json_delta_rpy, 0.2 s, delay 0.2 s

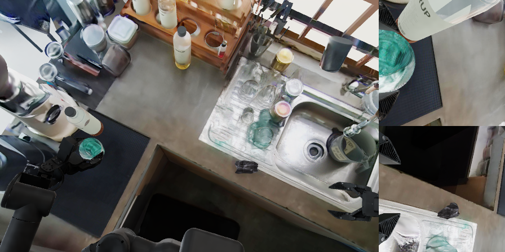R 369 -367 191, -17 68 -71, 97 23 -1, 74. L 227 494 124, 60 -15 -79, -24 -97 0, 85. Camera 217 104 1253, 19 7 -98, 37 -93 0

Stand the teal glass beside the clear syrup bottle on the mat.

{"right": {"grip": 0.70}, "left": {"position": {"x": -5.7, "y": 14.3, "z": -5.0}, "rotation": {"roll": -0.3, "pitch": 0.1, "yaw": 0.9}, "grip": 0.41}}
